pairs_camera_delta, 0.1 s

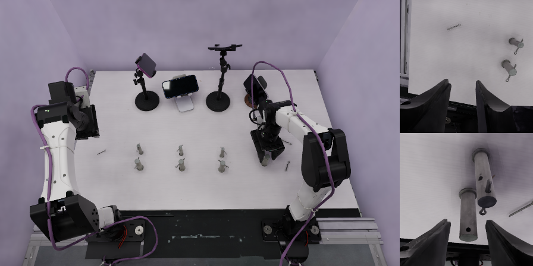R 258 92 1004, 1 55 84, 98 -17 10, 43. L -360 3 863, -11 4 99, 98 -18 11, 30. Camera 960, 0 -52 -85

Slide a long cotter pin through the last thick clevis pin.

R: position x=+7 y=-33 z=-38 rotation rx=+0.8 ry=-1.4 rz=-2.3 grip=+1 | L: position x=+0 y=+0 z=+0 rotation rx=+0.1 ry=+0.0 rz=+0.0
